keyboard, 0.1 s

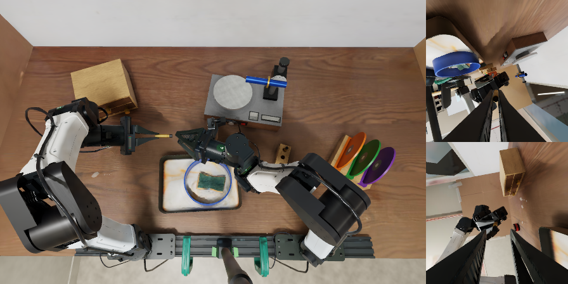R -96 631 236, -93 7 36, 1 99 -17, 39. L -172 626 242, 85 50 18, 0 -35 94, 9. Camera 786, 0 94 34, 100 0 0

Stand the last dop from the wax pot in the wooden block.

R> a6 r1 x6 L> x9
